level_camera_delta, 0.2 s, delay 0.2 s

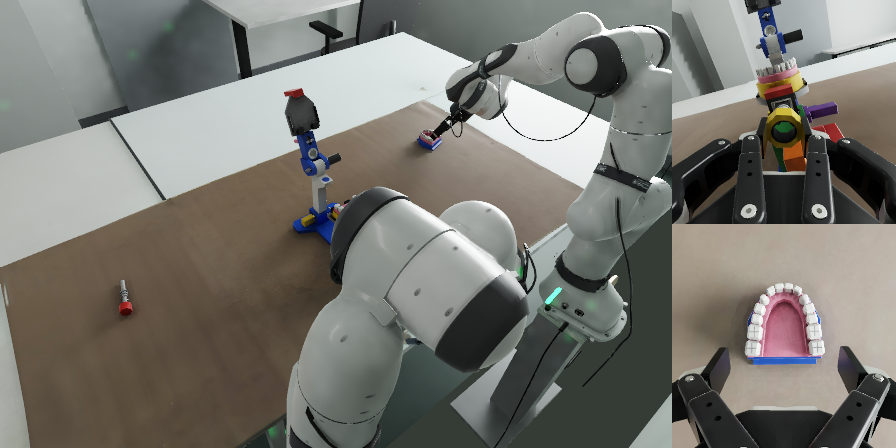R 370 813 1285, -38 87 31, 63 0 78, 87. L 115 746 669, -59 1 81, 78 26 57, 34. Camera 868, 0 70 71, 100 0 0

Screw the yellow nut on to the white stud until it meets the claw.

R500500500500500500501 L497501500500500501466
